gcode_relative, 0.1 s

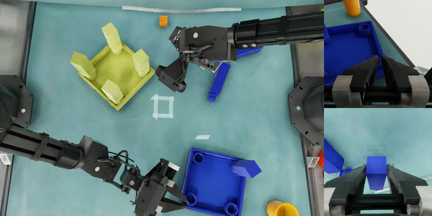R 174 -113 44, 32 -27 -91, 62 79 -2, 30. L -243 -53 57, -42 -83 -37, -89 45 0, 5. Camera -131 7 668, 21 -1 -98, 0 -100 1

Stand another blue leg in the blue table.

T1 G91 G1 X-12.0 Y3.3 Z4.1 A1.5 B2.2 C0.6 S17.5
T2 G91 G1 X-0.1 Y0.2 Z-2.4 A0.0 B0.0 C0.0 S4.6
